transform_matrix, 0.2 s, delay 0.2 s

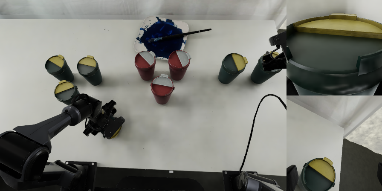R 407 -399 270, 80 -19 -57, 16 -85 50, 99. L 209 227 38, 3 4 -100, -81 59 0, 78. Camera -2 -13 843, 38 10 -92, 6 -99 -8
right matrix: 0.584 0.155 0.796 0.407 0.490 -0.850 -0.194 -0.399 0.647 0.504 -0.573 0.270; gripper: 0.099
left matrix: -0.585 -0.811 0.026 0.209 -0.809 0.586 0.044 0.227 -0.050 0.005 -0.999 0.038; gripper: 0.078

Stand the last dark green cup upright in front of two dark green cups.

right matrix: 0.584 0.154 0.797 0.407 0.491 -0.849 -0.196 -0.399 0.646 0.506 -0.572 0.271; gripper: 0.100
left matrix: -0.558 -0.829 0.037 0.210 -0.829 0.559 0.014 0.209 -0.032 -0.023 -0.999 0.063; gripper: 0.060
